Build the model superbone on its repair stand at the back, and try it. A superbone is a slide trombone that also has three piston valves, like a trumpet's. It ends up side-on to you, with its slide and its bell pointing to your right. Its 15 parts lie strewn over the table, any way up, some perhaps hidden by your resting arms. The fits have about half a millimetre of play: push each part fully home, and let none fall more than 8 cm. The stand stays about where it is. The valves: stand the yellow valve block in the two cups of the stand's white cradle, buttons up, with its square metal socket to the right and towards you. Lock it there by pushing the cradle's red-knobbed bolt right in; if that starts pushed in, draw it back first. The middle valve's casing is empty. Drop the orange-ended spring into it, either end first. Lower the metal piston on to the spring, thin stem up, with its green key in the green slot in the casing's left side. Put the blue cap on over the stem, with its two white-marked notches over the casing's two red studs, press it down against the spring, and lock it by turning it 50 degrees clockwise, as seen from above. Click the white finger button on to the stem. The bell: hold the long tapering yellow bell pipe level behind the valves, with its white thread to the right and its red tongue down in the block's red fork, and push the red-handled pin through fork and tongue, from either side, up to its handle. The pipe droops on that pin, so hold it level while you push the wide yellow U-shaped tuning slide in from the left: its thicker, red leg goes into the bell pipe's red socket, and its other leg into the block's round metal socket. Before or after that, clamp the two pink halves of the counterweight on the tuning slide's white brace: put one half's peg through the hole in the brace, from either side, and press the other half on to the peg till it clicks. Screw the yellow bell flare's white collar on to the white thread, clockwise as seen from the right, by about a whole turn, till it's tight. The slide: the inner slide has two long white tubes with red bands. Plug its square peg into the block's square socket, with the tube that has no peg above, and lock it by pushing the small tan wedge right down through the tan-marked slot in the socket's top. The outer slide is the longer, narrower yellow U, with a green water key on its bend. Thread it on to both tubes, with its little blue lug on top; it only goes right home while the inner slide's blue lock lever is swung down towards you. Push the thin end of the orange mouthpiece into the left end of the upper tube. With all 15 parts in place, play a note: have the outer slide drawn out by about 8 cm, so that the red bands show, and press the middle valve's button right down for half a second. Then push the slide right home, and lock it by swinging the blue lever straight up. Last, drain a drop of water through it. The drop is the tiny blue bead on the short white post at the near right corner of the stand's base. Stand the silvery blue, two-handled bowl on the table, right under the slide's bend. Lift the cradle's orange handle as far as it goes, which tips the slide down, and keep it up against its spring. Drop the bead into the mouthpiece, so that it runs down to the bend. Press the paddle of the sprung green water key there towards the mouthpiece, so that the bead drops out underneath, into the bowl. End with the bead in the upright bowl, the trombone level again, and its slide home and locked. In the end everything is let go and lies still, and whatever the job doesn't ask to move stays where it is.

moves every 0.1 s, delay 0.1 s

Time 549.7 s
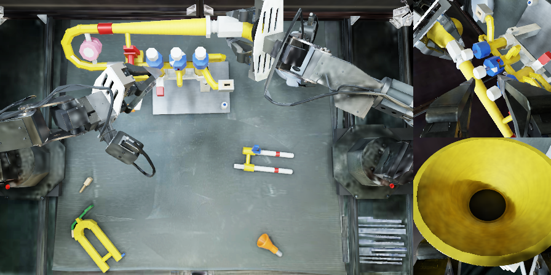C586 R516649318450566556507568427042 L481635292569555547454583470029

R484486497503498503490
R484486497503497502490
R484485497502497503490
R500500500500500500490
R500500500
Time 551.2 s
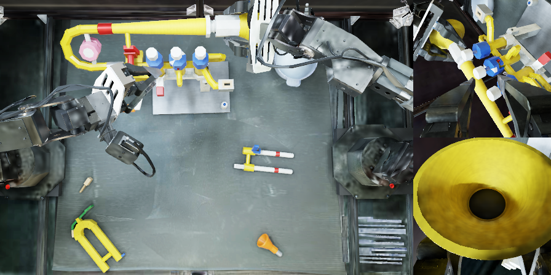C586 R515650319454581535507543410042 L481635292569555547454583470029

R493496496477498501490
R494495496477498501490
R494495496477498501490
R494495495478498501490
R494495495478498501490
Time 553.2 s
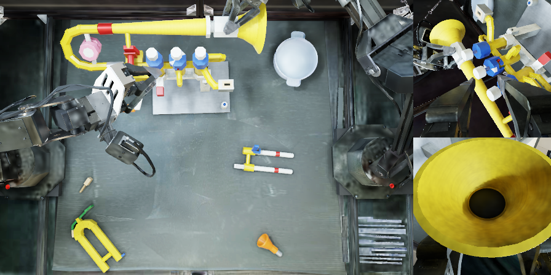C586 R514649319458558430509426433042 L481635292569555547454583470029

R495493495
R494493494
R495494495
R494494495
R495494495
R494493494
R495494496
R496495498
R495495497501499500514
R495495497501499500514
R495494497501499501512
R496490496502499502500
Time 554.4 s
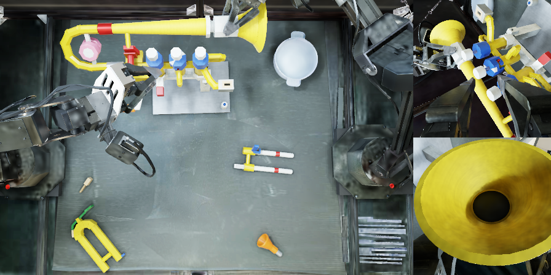C586 R514651319459558430508425434054 L481635292569555547454583470029

R496489496502499502500
R496488496502499503500
R495488496502499503500
R495485500502499503500
R494481504502499503500
R494479506503500503500
R496479507503500503500
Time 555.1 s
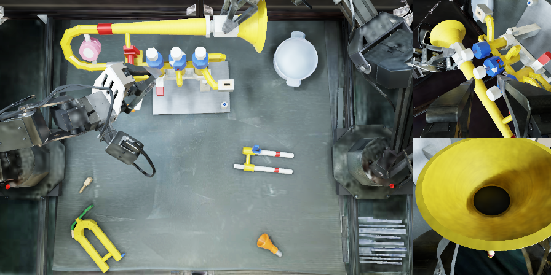C586 R513649320460558429508425434054 L481635292569555547454583470029

R495480506504503505500
R494481506504505507500
R495480506509508507500
R497477503513509506500
R498475498519507505500
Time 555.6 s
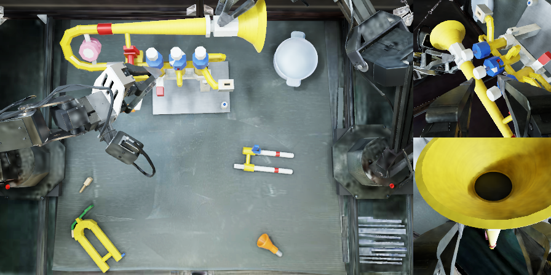C586 R511648323453561436505429430055 L481635292569555547454583470029

R497473492523505504500
R496472485525502503500
R494472479525500503500
R495472478525498503500
R497474479525498503500
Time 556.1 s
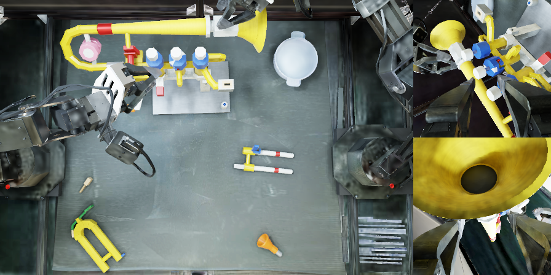C586 R511643320449575458501452412055 L481635292569555547454583470029

R501477483525498503500
R502480485525498502500
R504483488525499501500
R504485490525499500500
R504485492525499499500
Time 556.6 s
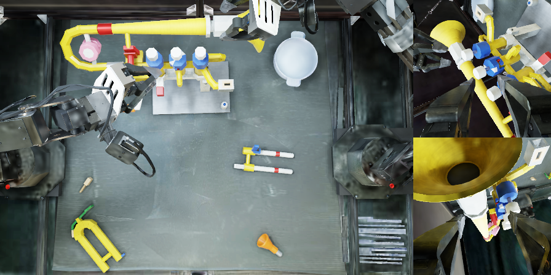C586 R513639315451586488501487401055 L481635292569555547454583470029

R505486493525499499500
R505487495525500500500
R505488495525500500500
R504490496525501501500
R503490495525500501500
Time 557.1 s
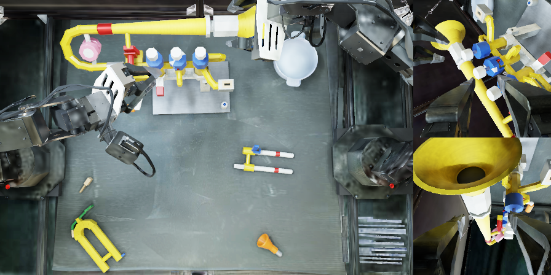C586 R516639313454588516500517402055 L481635292569555547454583470029

R502493495524499500500
R502493495524498498500
R501494496523498497500
R500494496522497497500
R499494497520497497500
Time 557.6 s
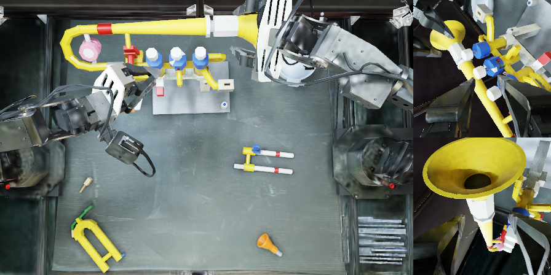C586 R518642312459580543500548412055 L481635292569555547454583470029

R499493498518497498500
R499493498515496498500
R498493498512496499500
R498492498510497499500
R497492498508497500500
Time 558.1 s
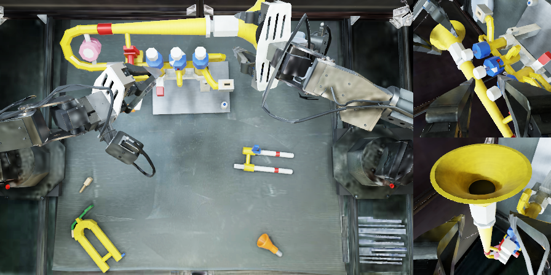C586 R520644312462571559504565424055 L481635292569555547454583470029

R496492498507497500500
R496492498505497501500
R496491498505497501500
R496492497504497501500
R496491496503498501500
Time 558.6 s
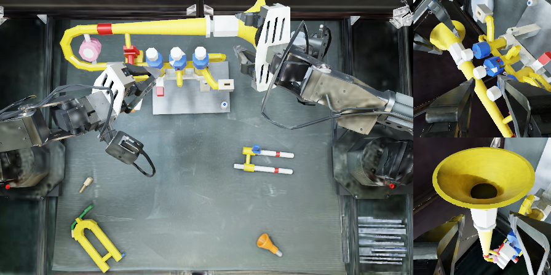C586 R520645313463569562505569427055 L481635292569555547454583470029

R495490495503498502500
R495491495502497502500
R495491496502497502500
R496491497502497501500
R496490497502498501500
